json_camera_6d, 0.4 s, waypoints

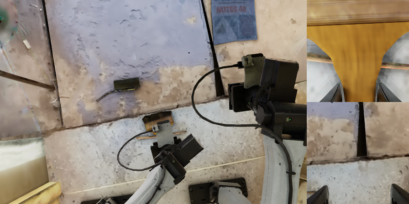R 237 -35 713, -4 -27 96, 99 -14 1, 59. L 41 144 928, -7 -19 98, 96 -27 1, 34. Camera 963, -1 -10 -99
{"right": {"position": [0.237, -0.035, 0.713], "rotation": [-0.134, -0.953, -0.273, 0.990, -0.141, 0.006], "gripper": 0.059}, "left": {"position": [0.041, 0.144, 0.928], "rotation": [-0.260, -0.944, -0.203, 0.963, -0.268, 0.013], "gripper": 0.034}}

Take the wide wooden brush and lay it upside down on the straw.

{"right": {"position": [0.237, -0.035, 0.713], "rotation": [-0.134, -0.952, -0.274, 0.990, -0.141, 0.006], "gripper": 0.060}, "left": {"position": [0.038, 0.148, 0.914], "rotation": [-0.263, -0.942, -0.209, 0.961, -0.274, 0.025], "gripper": 0.058}}
